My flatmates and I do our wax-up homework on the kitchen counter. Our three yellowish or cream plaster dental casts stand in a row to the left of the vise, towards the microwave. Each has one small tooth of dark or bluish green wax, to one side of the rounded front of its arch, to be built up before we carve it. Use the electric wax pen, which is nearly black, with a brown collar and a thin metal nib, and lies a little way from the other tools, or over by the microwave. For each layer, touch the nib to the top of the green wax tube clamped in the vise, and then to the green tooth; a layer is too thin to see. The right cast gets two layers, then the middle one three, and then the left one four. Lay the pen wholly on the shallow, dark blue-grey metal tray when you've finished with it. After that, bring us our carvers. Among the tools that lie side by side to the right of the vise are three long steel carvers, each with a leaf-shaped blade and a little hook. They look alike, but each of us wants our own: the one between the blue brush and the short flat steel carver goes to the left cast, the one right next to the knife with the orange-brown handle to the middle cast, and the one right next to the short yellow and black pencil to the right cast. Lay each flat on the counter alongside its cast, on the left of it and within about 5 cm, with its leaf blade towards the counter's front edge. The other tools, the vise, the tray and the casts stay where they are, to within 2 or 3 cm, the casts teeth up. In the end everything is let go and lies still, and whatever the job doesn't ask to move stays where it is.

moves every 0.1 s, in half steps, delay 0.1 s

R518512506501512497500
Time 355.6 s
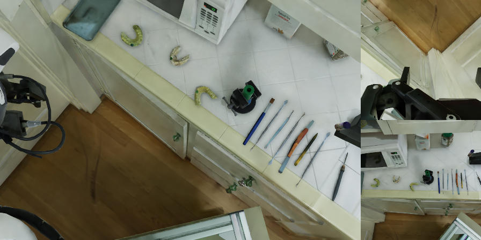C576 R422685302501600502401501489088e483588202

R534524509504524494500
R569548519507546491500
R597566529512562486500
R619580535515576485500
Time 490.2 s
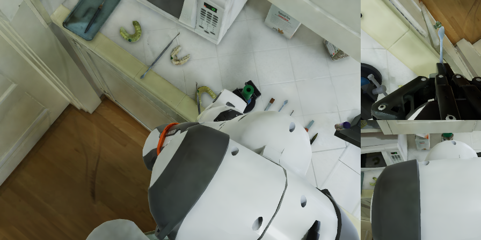C576 R514762313493598520400494493005e514602255

R446510620458596513495e354512592
R442506609451588518495e378518575
R449508602449576519496e410532570
R467514592450568515496
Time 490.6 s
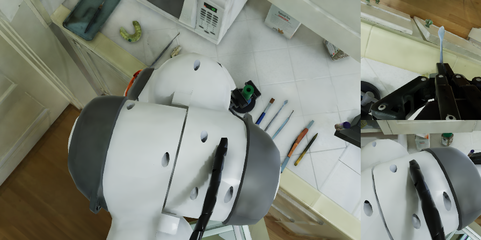C576 R503762327489599498410491543005e497604267

R490534580456552510495
R507554569462542507496
R516570558471530503496
R520574552479520502496
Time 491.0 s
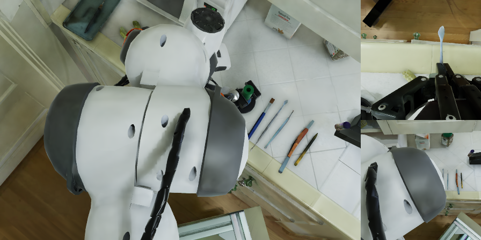C576 R502765335483597484422497563005e493609274

R520568543485512500496
R518560538489506500496
R518548532491504499496
R516542528
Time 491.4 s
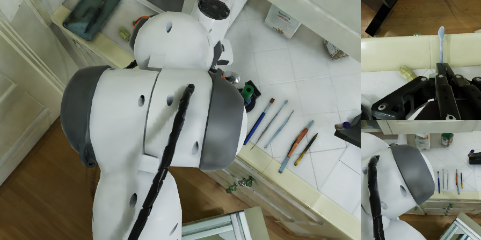C576 R503770339481596480425499566005e494615280

R516536522
R514532518
R512528512
R510526509
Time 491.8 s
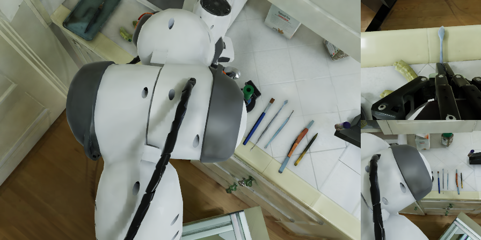C576 R504772341481596480426500567005e494618282

R509524507
R509522507
R509520505
R506516504
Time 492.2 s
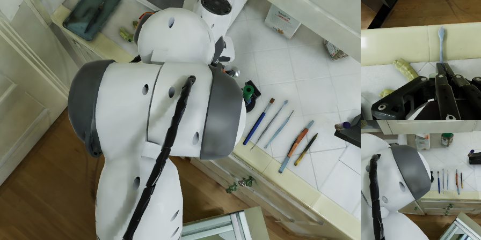C576 R505774342482596479426501567005e494619283

R503508503
hold
hold
R499494498
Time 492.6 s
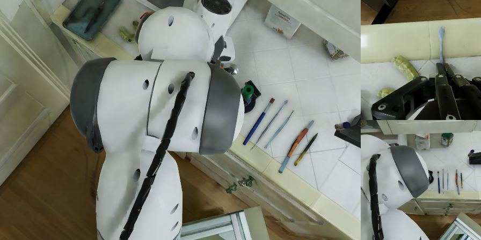C576 R505775342482596478425501567005e494621285

R499496498
R498496496
R498496496
R498496496
R498496496
R498496496
R498496496
R498500496
R498504496
R498504496501500502514
R499504498501500502507
R499504498501500502506
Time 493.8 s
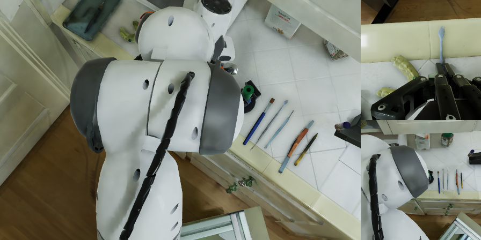C576 R505775342482596478425501566014e494621285

R499504498
R499504498
R499504498
R499504498
hold
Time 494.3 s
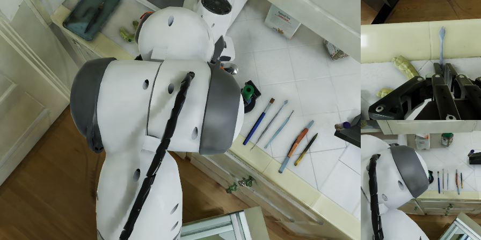C576 R505775342482596478425501566012e494621285

hold
hold
hold
R501480493
R500458485
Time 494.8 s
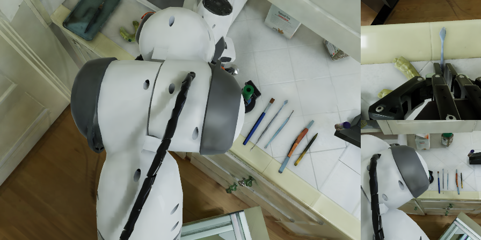C576 R505775342481596478425501566012e494620284

R517420458
R535388433
R564372406502500499500
R587368387
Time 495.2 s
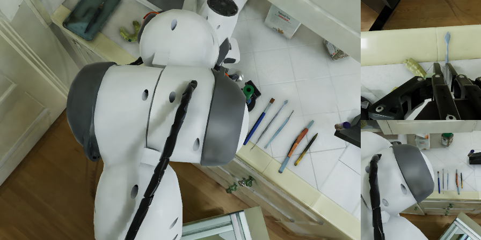C576 R509766337481596479426499567012e495613277

R604388380507496501507
R613412381510494504507
R614454394519492509505
R614488411524490511500
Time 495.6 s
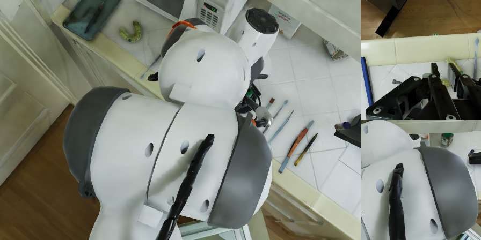C576 R526753321478596484425493566019e500602264

R621524427522490506500
R631552436516490497500
R626568449502492484500
R618580461492494475500
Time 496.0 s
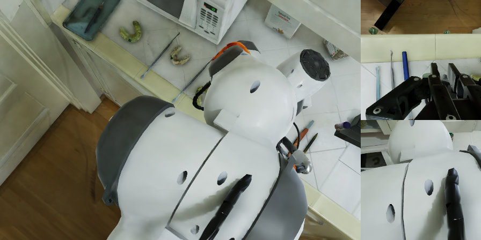C576 R547757307476597492423486563019e508603261

R599578487487494475500
R586572507486494478500
R569558525488494481500
R560548533491496484500
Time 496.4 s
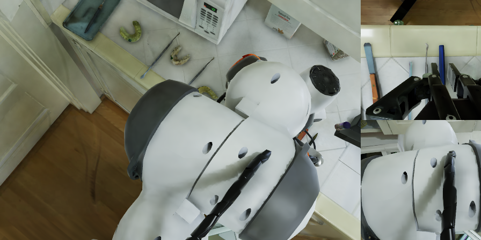C576 R556767305483598487421494561019e512609267

R547534534492498486500
R540526529495500487500
R533516521495500489500
R526510515495500489500
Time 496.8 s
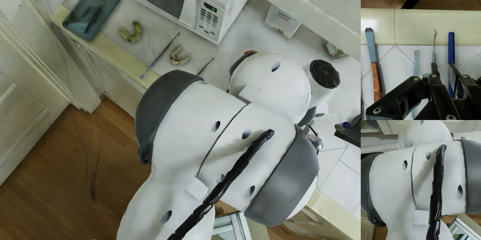C576 R559770307484598486421496561019e514612271

R523508512496500491500
R520506511496500491500
R519506509496500491500
R519506509496500491500
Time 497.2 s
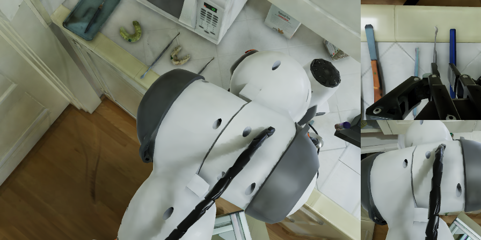C576 R560770308485598486421496561019e514613271

R516506508496500491500
R511504506498500494500
R506504504
hold
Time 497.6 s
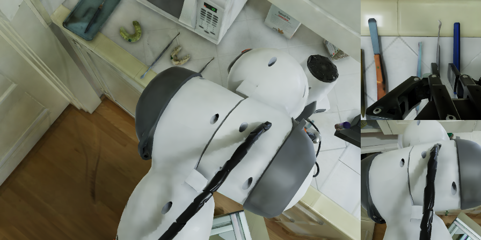C576 R562771309488598485421500561019e513614273

hold
hold
hold
hold
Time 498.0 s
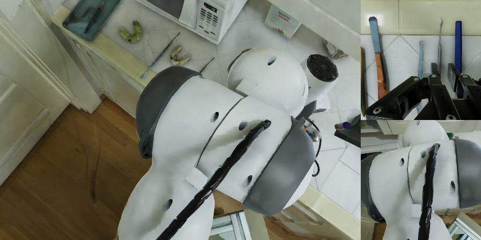C576 R562771309488598484421500561019e514615273

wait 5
R498508501
R501518502
R502526504
R502532506
R502532506
R503530507
R503526507
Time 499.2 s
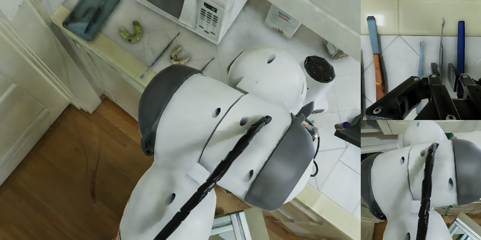C576 R562774309489598484420501561019e514617275

R503522507
R503520507
R503518507
R500514506
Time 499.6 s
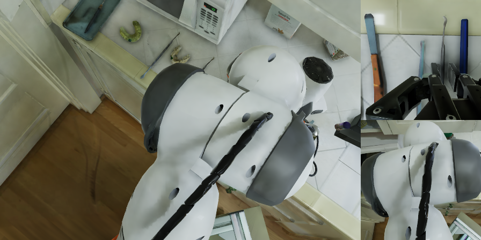C576 R562776309489598483420501560019e515618276

R500512506
R500510506
R500508506
R500508506
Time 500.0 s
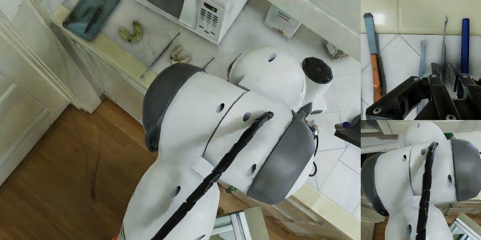C576 R562777309489598484420501560019e515619276

R500508506
R500506504
R499504503
hold
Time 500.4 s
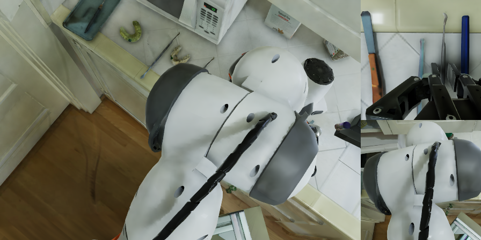C576 R563777309488598484421500562019e516619276

hold
hold
R498498501
R498496501
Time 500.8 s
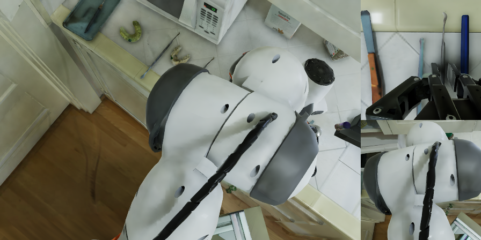C576 R563777309488598485421500561019e516619276

R498496501500498500481
R498496501498500501481
R497496499498500501485
R497496499498500501495
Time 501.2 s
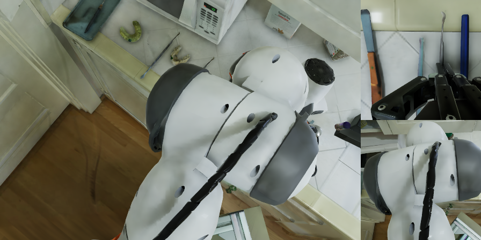C576 R563777310488598485421500561006e516619276

R497496499498500501495
R497496499498500501495
R497496499
R497496499
R497496499
R497496499
R492474492500498500495
R489452485500494500495
R471420458504478498495
R454392432508462499495
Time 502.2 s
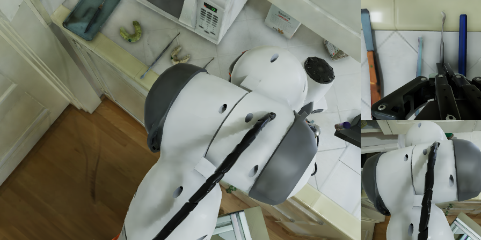C576 R562775310489598485419500559006e514616273

R434382406513444499495
R424382391518432497495
R416398403519426494495
R409412419521424493495
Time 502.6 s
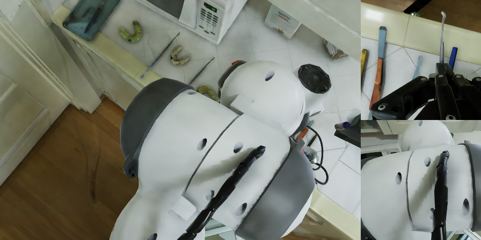C576 R554762299491599487406496533005e508604262

R400428459520418496495
R394438495520414496495
R387450537518410497495
R386460565518410497495
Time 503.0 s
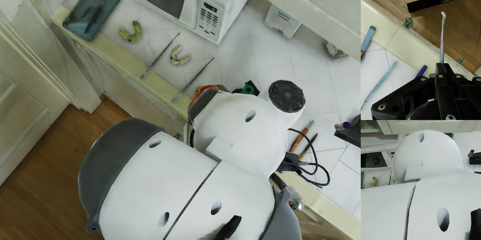C576 R537753297495600492401494486005e500595251

R390472590516412497495
R396480604514416496495
R404488612512420497495
R410494620512420497495
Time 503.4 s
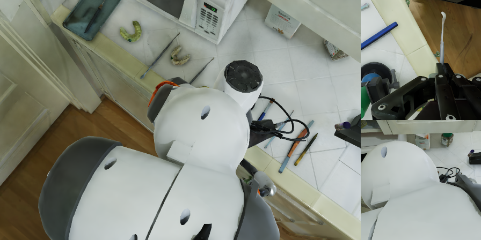C576 R521751310496600495413494451005e496594250

R411504624510420498495
R409512625510420498495
R406520622508420499495
R403524619508420499495
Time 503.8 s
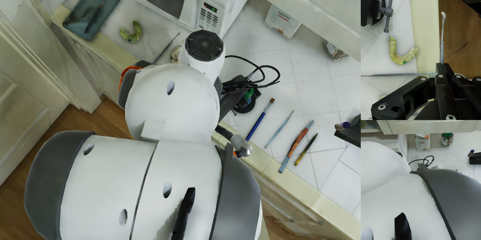C576 R505751327497600499439498421005e492596256

R398532614510420498495
R393536608511420495495
R393540606512418493495
R391542607514418492495
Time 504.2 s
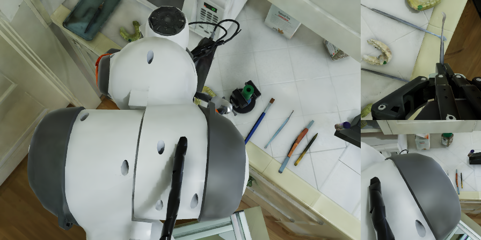C576 R488754342498600501475501403005e490602266

R397540615517416489495
R402536624518416486495
R411530633519416483495
R417526639517416480495
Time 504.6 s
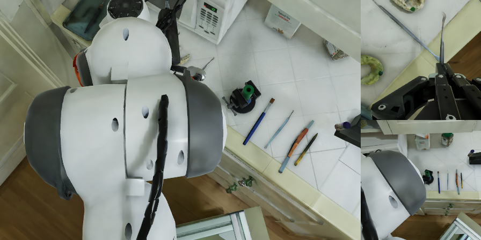C576 R471759357502600507517507402005e485610275

R426524644516418476495
R430522644514418472495
R439528643512422471495
R444532641509426470495
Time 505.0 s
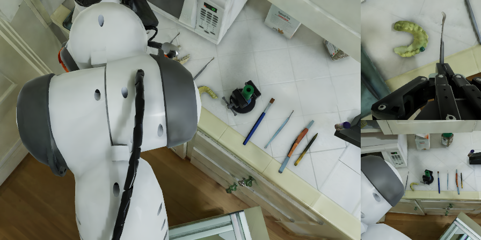C576 R458761378510598518560508420005e478621284

R459540624508440473495
R470548610505450476495
R483550588505464481495
R492548573503472486495
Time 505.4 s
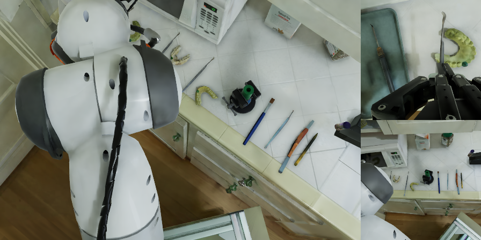C576 R453766390515596522577503436005e474630290

R500542556504480490495
R504536546503486492495
R506528534504490494495
R505522526502492495495
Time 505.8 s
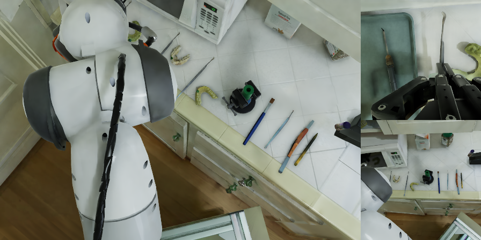C576 R453772396516596523581501441005e473638294

R502516521503494497495
R503512516503496497495
R504506514
R502504510
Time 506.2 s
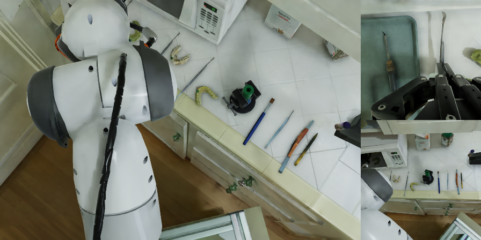C576 R453774397516596524581501442005e473641295

R501502508
R503500507
R502500506
R502500506
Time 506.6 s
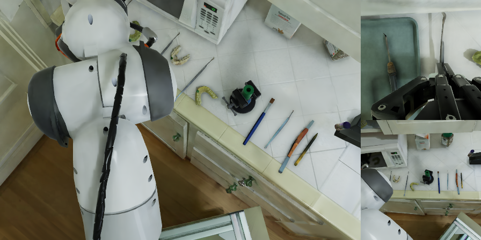C576 R453774398517596524582500443005e473641295

hold
hold
hold
hold
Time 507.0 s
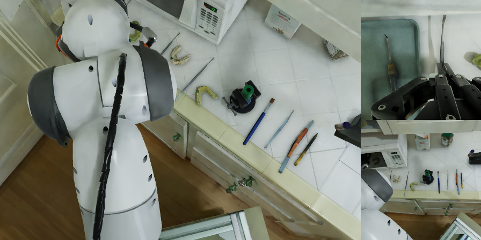C576 R453774399517595525583500444005e472642295

hold
R498506494
R496510491
R496510491
R497510493
R497508493500502500514
R497508493501502502507
R497508493501502502506
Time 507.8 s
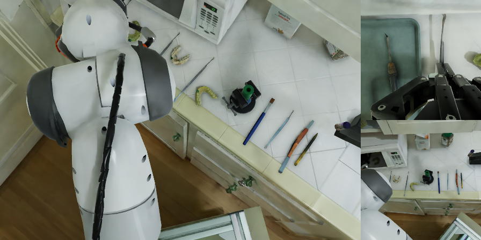C576 R453775398518595525583499444016e472642295

R498504494
hold
R498496501
R498494501
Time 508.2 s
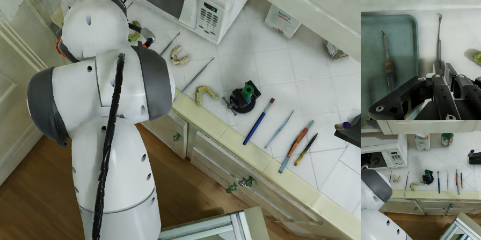C576 R453776398518595524582499443012e472642295

R498494501
R499496498
R499496498
R500496496
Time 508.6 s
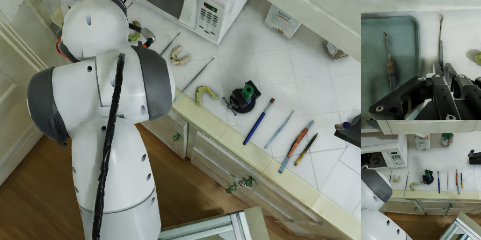C576 R453776398517595525582500443012e472642295

R498478490
R495460483
R486428462
R480404441
